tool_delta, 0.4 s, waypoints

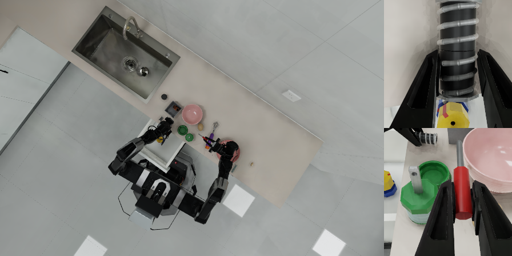R 87 1290 9, -78 26 57, 59 0 81, 11. L -169 1453 106, 33 88 35, 72 1 -69, 25. Camera 1478, 0 100 6, 100 0 0

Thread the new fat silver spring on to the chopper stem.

R500500500500500500489 L508500492500502500475
